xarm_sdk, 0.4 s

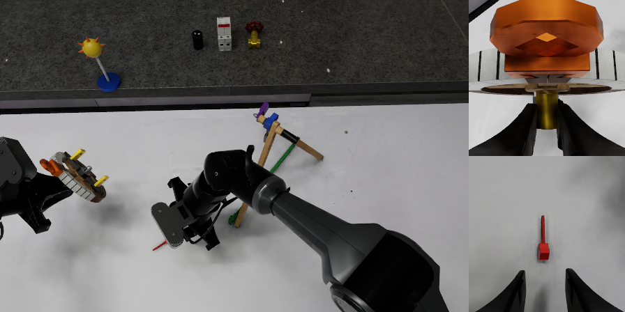R 281 83 64, -13 50 -85, 84 51 17, 27. L 339 284 160, 46 -55 -70, -78 -63 -3, 16. Camera 91 -23 710, 48 -2 -88, -5 -100 0
right.set_servo_cartesian([281.0, 83.3, 64.0, 168.6, -29.5, 127.1])
right.set_gripper_position(231)
left.set_servo_cartesian([339.2, 283.9, 160.1, -177.9, -45.7, -52.8])
left.set_gripper_position(133)

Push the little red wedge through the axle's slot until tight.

right.set_servo_cartesian([276.8, 98.3, 34.2, 174.1, -29.5, 124.4])
right.set_gripper_position(222)
left.set_servo_cartesian([339.2, 283.8, 160.2, -178.0, -45.7, -52.7])
left.set_gripper_position(0)
